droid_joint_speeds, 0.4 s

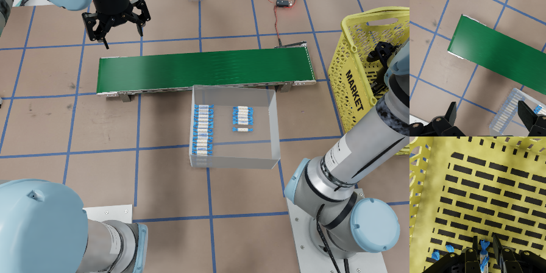R joints 48 -72 120 -139 -90 -59, 457 -607 21, 0 0 -100, 29 -96 0, 26. L joints -96 -90 -89 -91 93 -32, 477 199 342, -1 5 -100, 43 -90 -5, 89. Camera -38 20 897, 39 -2 -92, -6 -100 -1

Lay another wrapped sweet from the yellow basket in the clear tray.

[-0.01, 0.00, 0.00, 0.01, 0.02, -0.01, 1.00, 0.00, 0.00, 0.00, 0.00, 0.00, 0.00, 0.00]
